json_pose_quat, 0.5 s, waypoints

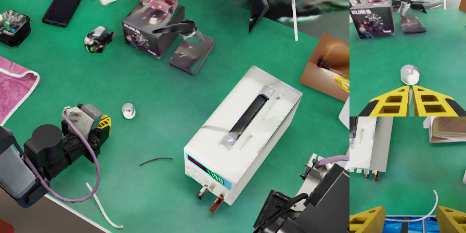R 283 -277 312, 49 0 -87, 0 -100 0, 52. L 377 168 66, 95 -16 -26, -17 -99 0, 3. Camera 45 -201 947, 42 23 -88, 49 -87 0
{"right": {"position": [0.283, -0.277, 0.312], "rotation": [0.002, 0.967, -0.001, 0.254], "gripper": 0.052}, "left": {"position": [0.377, 0.168, 0.066], "rotation": [0.050, 0.790, -0.068, 0.608], "gripper": 0.003}}

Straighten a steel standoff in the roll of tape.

{"right": {"rotation": [0.002, 0.967, -0.001, 0.253]}, "left": {"position": [0.377, 0.168, 0.067], "rotation": [0.049, 0.786, -0.067, 0.612], "gripper": 0.000}}
